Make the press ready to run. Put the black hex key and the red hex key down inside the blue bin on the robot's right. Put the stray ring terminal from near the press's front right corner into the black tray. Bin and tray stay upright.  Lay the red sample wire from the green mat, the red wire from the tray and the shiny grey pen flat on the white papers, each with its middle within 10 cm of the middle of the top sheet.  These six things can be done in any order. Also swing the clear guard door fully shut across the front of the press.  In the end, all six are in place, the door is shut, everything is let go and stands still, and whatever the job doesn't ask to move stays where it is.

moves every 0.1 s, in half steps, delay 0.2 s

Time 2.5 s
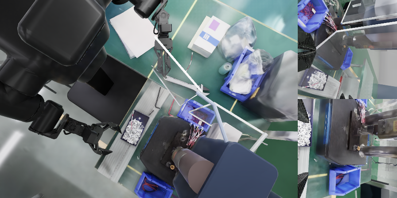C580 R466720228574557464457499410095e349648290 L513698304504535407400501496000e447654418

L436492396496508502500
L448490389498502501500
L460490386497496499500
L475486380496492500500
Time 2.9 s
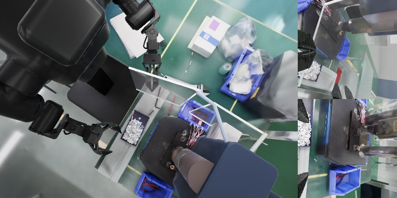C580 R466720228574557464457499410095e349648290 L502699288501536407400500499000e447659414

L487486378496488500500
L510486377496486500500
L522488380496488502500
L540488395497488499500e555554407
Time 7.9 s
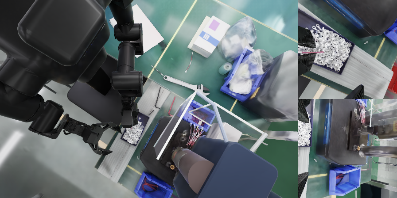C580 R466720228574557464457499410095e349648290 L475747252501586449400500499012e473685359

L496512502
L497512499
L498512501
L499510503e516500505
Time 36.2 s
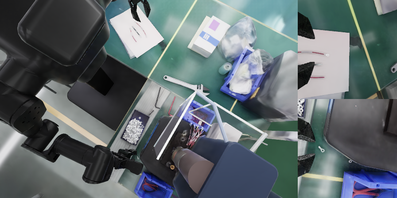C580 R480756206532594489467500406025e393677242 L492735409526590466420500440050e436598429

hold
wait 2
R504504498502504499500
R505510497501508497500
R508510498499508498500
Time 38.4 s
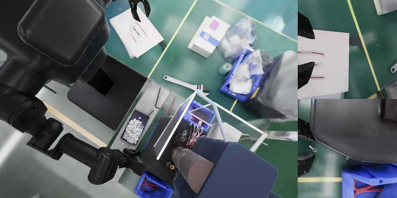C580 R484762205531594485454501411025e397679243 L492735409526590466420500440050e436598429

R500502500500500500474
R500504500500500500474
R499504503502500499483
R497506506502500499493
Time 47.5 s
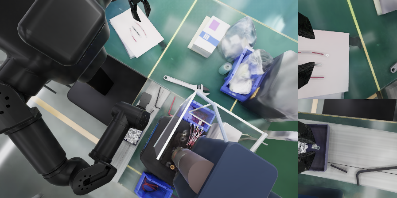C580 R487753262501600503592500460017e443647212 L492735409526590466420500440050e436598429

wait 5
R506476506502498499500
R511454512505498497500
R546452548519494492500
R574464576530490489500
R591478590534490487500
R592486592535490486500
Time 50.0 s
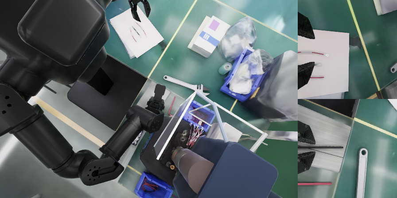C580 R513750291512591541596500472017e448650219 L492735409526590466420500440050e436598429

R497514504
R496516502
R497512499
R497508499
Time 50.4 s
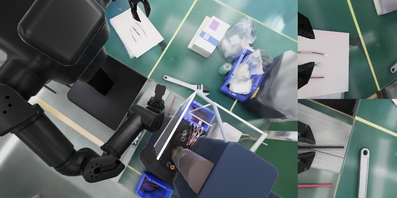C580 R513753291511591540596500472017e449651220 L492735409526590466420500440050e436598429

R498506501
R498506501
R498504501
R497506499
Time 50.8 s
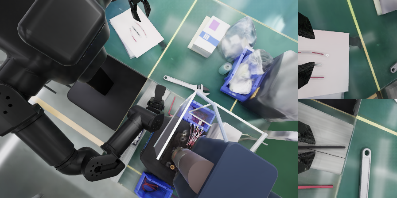C580 R513755291511591540596500472017e449652221 L492735409526590466420500440050e436598429

R500500500
R500500500
hold
hold
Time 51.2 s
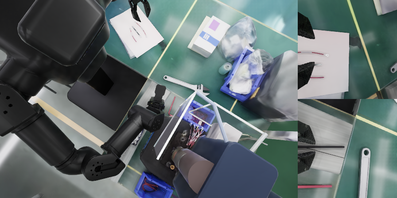C580 R513755292512591541596500472017e449652221 L492735409526590466420500440050e436598429

R499502498500500500483
R499504498500500500483
R496504497500500500489
R496504497
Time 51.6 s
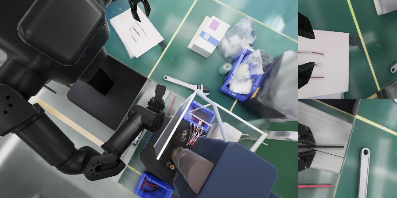C580 R514755292512591541596500472008e449652221 L492735409526590466420500440050e436598429

R496486497
R496470497
R502448499
R505434497
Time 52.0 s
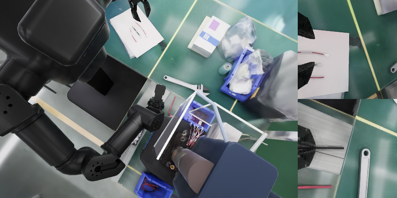C580 R513754292511591540596500472005e449651221 L492735409526590466420500440050e436598429

R505454497
R505480497
R501496497
hold
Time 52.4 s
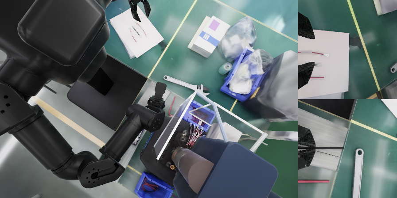C580 R513745292512591540596500472005e448647217 L492735409526590466420500440050e436598429

hold
R487488480500508500496
R472478460500516500496
R451464429500528500496
R432456409500536500496
R429456391500542500496
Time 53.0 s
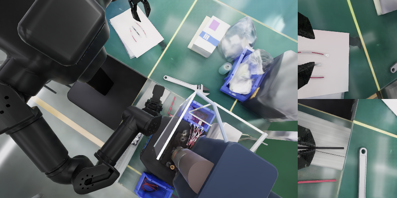C580 R509742286515591539594500465005e442646213 L492735409526590466420500440050e436598429

R431460383500546500496
R441470373500550500496e360482466
R449476369500550500496e366478478
R456486365501552502496
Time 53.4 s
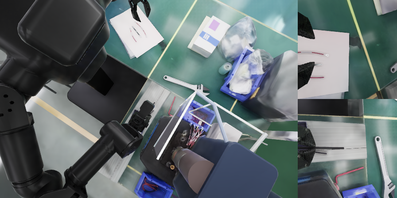C580 R496733265526591533579500439005e420642201 L492735408526590466420500440050e436598429

R463492361501552502496
R475498355498554501496
R478504351496554502496
R486506354498552501496
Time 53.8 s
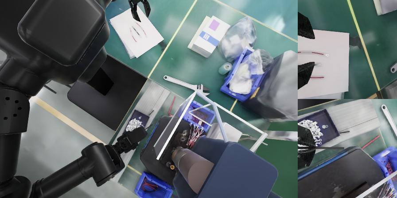C580 R489729239536590523552501414005e398636198 L492735408526590466420500440050e436598429

R492508353498552501496
R504512353498552501496
R513514357498552501496e501518506
R529520362498550501496e524538507
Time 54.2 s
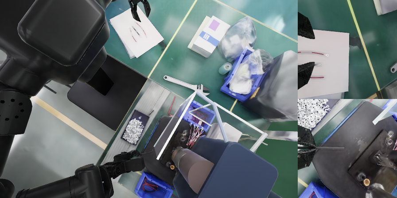C580 R487730210542591508517501401005e391631198 L492735408526590466420500440050e436598429

R542528374502546499496
R552536389502540499496
R561538393499538498496
R558550422499528498496
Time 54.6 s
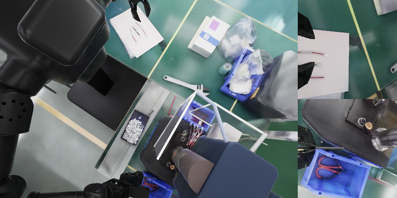C580 R493735182541591493482500402005e396637199 L492735408526590466420500440050e436598429

R548562445501518497496
R533570473502508499496
R522574486
R519560497
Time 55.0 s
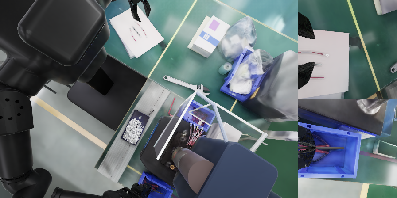C580 R502746167540590485465500406005e410645202 L492735408526590466420500440050e436598429

R513546500
R509522500500502500514
R503508501500502500508
R503500501500500500505
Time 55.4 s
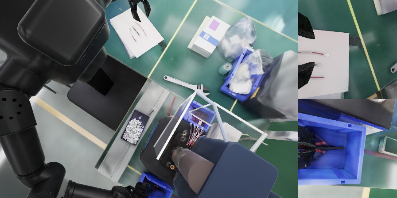C580 R505757165540591485465500406005e419650206 L492735408526590466420500440050e436598429

hold
hold
hold
hold
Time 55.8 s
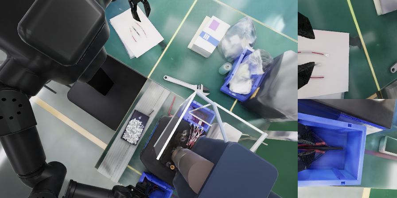C580 R505757165540591485464500407012e419650206 L492735408526590466420500440050e437599429

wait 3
R500472500 L508502473500508500500
R500446500 L518506445499514498500
R495410496 L536508402496524497495
R484392499499496498500 L544512375495528498495
R448404516497486499519 L553512356492532498492
R413422532497480499519 L552512355494534497495
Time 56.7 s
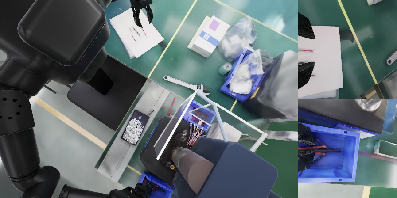C580 R504745167539591487465501406012e413645202 L496737396522590463414500449048e442602432

R393458541498478501528 L553512356493534495493
R396476539499480503519e400448499 L553510352491534496495e594588511
R419490531499486503517e429462503 L553512356492532498493e608592499
R444494523499490503510 L556508353492532498495
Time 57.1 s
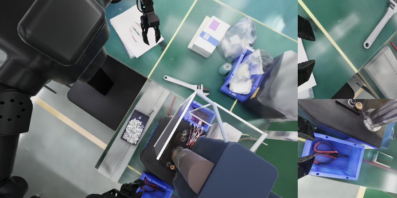C580 R490731174543590492478501402036e395635198 L506740369514589456404500470041e460615436

R468500512499494503506 L556508353492534498493
R488500502 L557510356494534497495
R496500502 L557512368494532497493
L544504413495520496495
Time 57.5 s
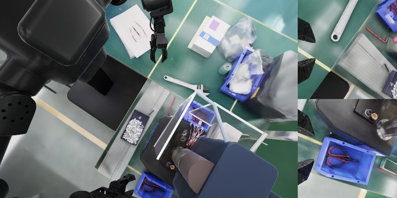C580 R481730178542591494484500401049e386629199 L514743340502586450400498493034e484631433

L547504405495522496500
L549510379495528498495
L564506351492530498495
L564506348490530498493
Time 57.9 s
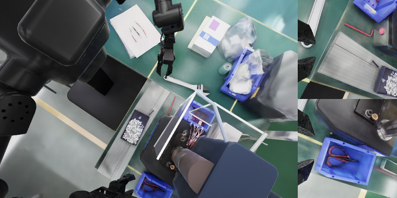C580 R481730178542591494485500401049e386629199 L521746321493585449401498511028e500645421

L563506354492530498495
L553520377495526498494
L544530395495522498500
L527538445497510499500
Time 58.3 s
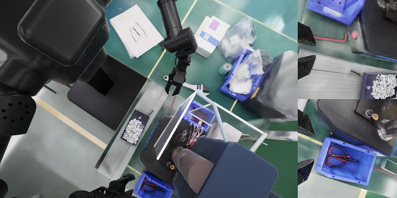C580 R481730178542591494485500401049e386629199 L532749293481583447406499533021e509662400

L514540479
L504528500
L500510500
hold
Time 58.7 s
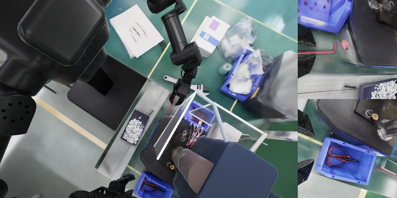C580 R481730178542591494485500401049e386629199 L536756283478582447408500539018e512668386

hold
L502506499
L500510500
L498510501
L498512501
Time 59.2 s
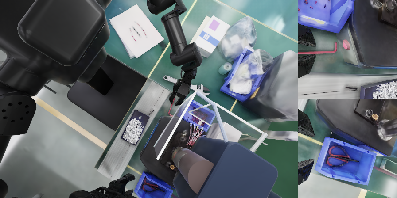C580 R481730178542591494485500401049e386629199 L536757283478582447408501539018e512668386

L498514501
L496512502
L498510501
L498512501
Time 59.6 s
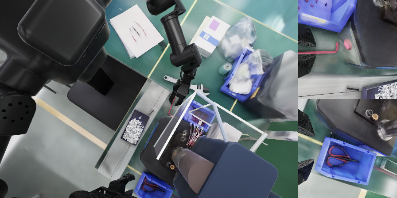C580 R481730178542591494485500401049e386629199 L536759283478582447408501539018e512669385

L498512501
L498508501
L498506501
L500506500
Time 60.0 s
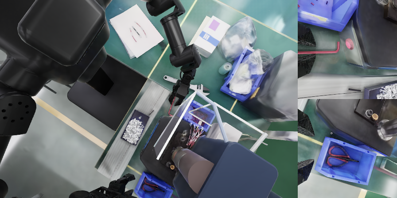C580 R481730178542591494485500401049e386629199 L536761283478582447408500539018e511669384

L500508500
L500506500
L500506500
L500506500
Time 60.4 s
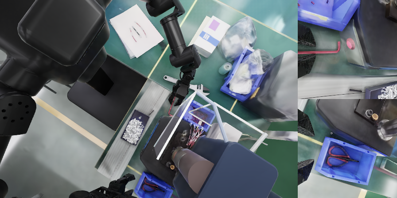C580 R481730178542591494485500401049e386629199 L536762283478582447408500539018e511669384

L499506503
L499508503
L500500500
hold
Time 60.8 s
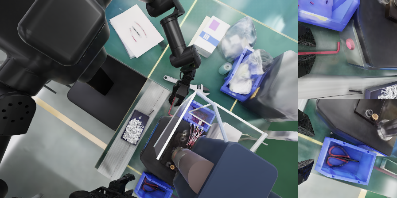C580 R481730178542591494485500401049e386629199 L536762282478582447408501540018e511670383

hold
hold
L500502500500500500482
L500504500500500500482
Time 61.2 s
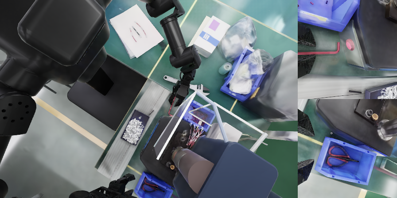C580 R481730178542591494485500401049e386629199 L536762282478582447408501539018e511670383

L501504502500500500488
L501504502500500500495
L499498503500500500495
L499492503500500500495
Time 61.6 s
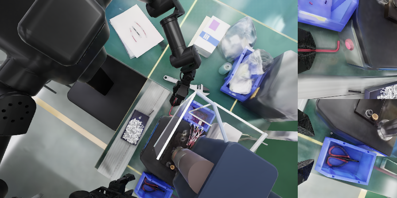C580 R481730178542591494485500401049e386629199 L536762282478582447408501540005e511670383

L495490530
L491490555
L494462544
L494430514
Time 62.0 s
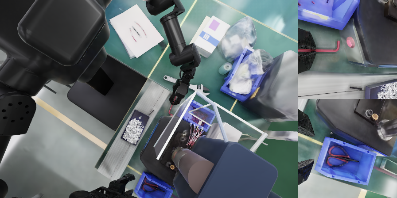C580 R481730178542591494485500401049e386629199 L535761286478582447408501540005e511668386

L500442491
L500478496
hold
hold
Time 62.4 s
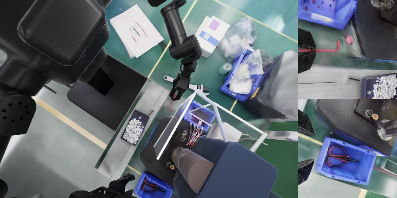C580 R481730178542591494485500401049e386629199 L535752289478582447408501540005e511665393

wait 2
R502498526501490497500 L487480493
R507494551500480496500 L472464490500504500495
R507492594500464496494 L448434478498510501495
R509490624501452493494 L430416474500512500495
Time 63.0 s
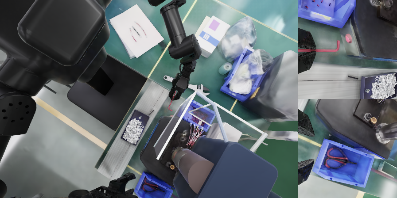C580 R482729181544590495489500401049e385628199 L533750289477582447408500540005e511664394

R510488639502448492491 L412416463497514499495
R506488639503448494494 L402428459497516499495
R510486639505446493492 L406456464498514501495
R513486640505446493495 L413476464498514501495
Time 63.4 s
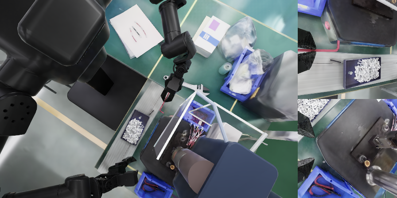C580 R485726205548587511522500403042e383627199 L518735284473582450412500547005e512664395

R517484643507448492493 L437492475500510500495
R517482643507448492495 L453496480498506501495
R518482640507448492492e528554510 L479498491
R519484639507448492494e537562514 L494498497
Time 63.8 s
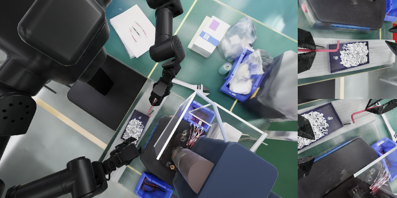C580 R487723233544584531557500418035e385631200 L503731279469582451416500554005e511666391

R518498624509460495494 L499500498
R518512606508468498500
R520520564504482498500
R518526538504494498500
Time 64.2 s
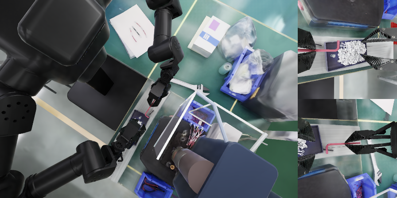C580 R490722258534581547581500441028e392641202 L502731278469581451416500554005e511667390

R508518516
R502508508
hold
hold
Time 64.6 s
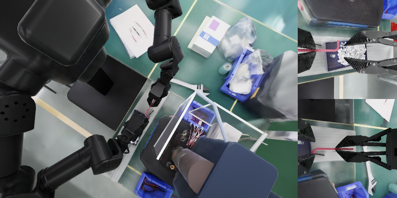C580 R493725264533580551583501445026e397646204 L502731278469581451416500554005e510667390

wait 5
R506514508498500501495
R513526516497500499495
R514528522500498500492
R512526519500498500495
R507516512500498500479
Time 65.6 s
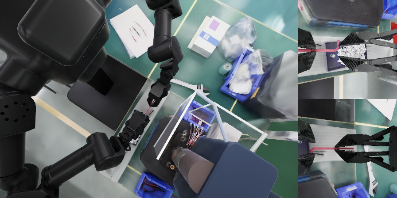C580 R495729266533580550583500445022e399649205 L501731278469581451416500554005e510667390

R501506506500500500481
R497500504501500502488
R496500502501500502490
R496500502501500502490
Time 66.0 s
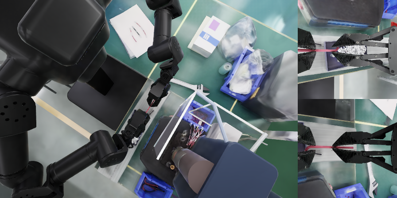C580 R496731268533580549584499445011e401651206 L501731278468582451416500554005e510667390

R496500502501500502490
hold
hold
hold
hold
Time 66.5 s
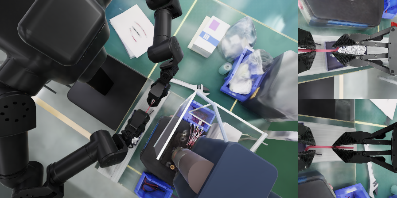C580 R496731268533580549584500445010e401651206 L501731278468581451416500554005e510667390

L502500499500500500514
L502500499500500500513
L501500502502500499511
R504498498499500498492 L497502504
R504498500499500498493 L494502501
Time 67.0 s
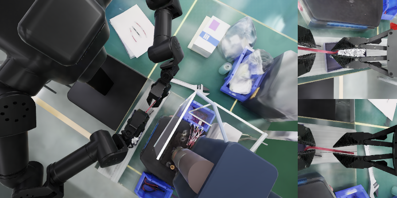C580 R495732268532581550584501445008e401651206 L502730277469581451416500554015e511667390

R504500498499500498493 L494502501
L496502502
hold
L505484513
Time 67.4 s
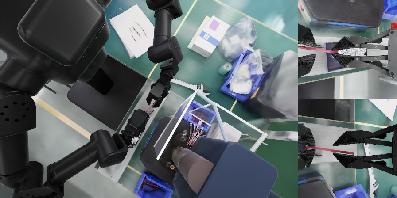C580 R496731268532580550584500445008e401651206 L502731277469582451416500554017e511667390

L514466527
R489496472500510500493 L524458549
R478490446500522500493 L527460565
R457484403496538502493 L527468572
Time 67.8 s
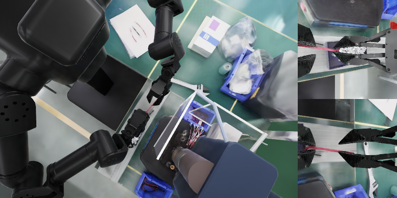C580 R495731268533580550583500445008e399650206 L503726281468582452416500555018e512664393

R443480379497548504493 L526472570
R438482361496552505493 L520480555
R440484357496552505493 L514486540
R452492354497554506493 L507494521
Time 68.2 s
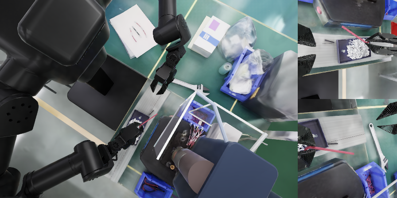C580 R488727248546581538564500423008e386639203 L508720294468582452416500555018e512655405

R462500348497556506493 L504500507
R485508347498556505493
R500516346498556505493
R526522353497554504493e509546509
